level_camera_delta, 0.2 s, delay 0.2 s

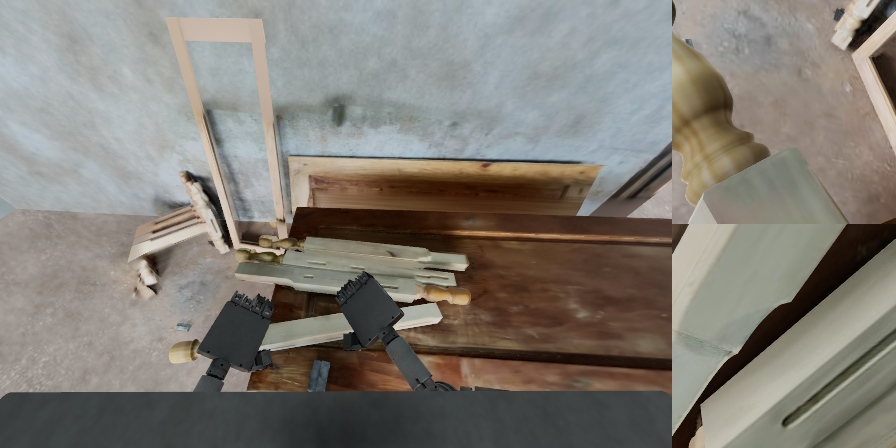R 92 712 282, 38 90 19, -14 26 -95, 96, tips -104 -26 157, -161 -128 149, -139 -150 151, -52 -80 42, -35 -101 42. L -257 714 225, -41 91 10, -37 -26 89, 97, tips -107 34 154, -154 138 146, -131 159 147, -47 84 40, -29 103 41. Base. Camera 871, 0 72 69, 100 0 0

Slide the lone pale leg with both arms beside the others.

R501513500500500500499t500500500i501501500r500500499l500500500 L502513499500500500498t500500500m500500500r500500500l500500500 B500500500
